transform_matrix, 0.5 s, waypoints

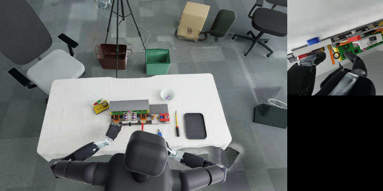R 251 -102 48, 87 42 -26, -33 89 33, 38, tips 17 12 127, 21 79 147, 6 39 86, -11 34 83, -29 33 81. L 306 161 98, 71 -5 -70, 65 -34 68, 0, tips -35 23 127, -30 58 142, -11 34 85, 6 36 82, 22 39 80. Camera -10 -12 1197, 46 2 -89, 7 -100 2
right matrix: -0.366 -0.326 0.871 0.251 0.205 0.885 0.418 -0.102 -0.908 0.331 -0.257 0.048; gripper: 0.038; thumb: 0.017 0.012 0.127; index: 0.021 0.079 0.147; middle: 0.006 0.039 0.086; ring: -0.011 0.034 0.083; little: -0.029 0.033 0.081
left matrix: 0.275 0.648 0.710 0.306 0.938 -0.344 -0.049 0.161 0.213 0.680 -0.702 0.098; gripper: 0.000; thumb: -0.035 0.023 0.127; index: -0.030 0.058 0.142; middle: -0.011 0.034 0.085; ring: 0.006 0.036 0.082; little: 0.022 0.039 0.080

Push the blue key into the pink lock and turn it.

right matrix: -0.366 -0.327 0.871 0.250 0.206 0.885 0.419 -0.102 -0.908 0.332 -0.257 0.047; gripper: 0.047; index: 0.021 0.078 0.147
left matrix: 0.123 0.721 0.682 0.313 0.992 -0.082 -0.092 0.146 -0.010 0.688 -0.726 0.087; thumb: -0.034 0.022 0.127; index: -0.030 0.057 0.142
